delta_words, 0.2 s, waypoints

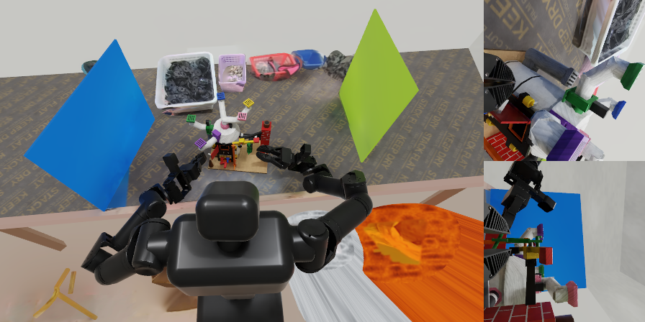R 65 1001 610, -94 -32 9, 10 1 100, 17. L -188 1047 618, 40 33 86, 86 -46 -22, 0. Camera 1178, -1 87 49, 100 1 0

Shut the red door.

R right 0 open 1 L down 1 away 8 tipright 1
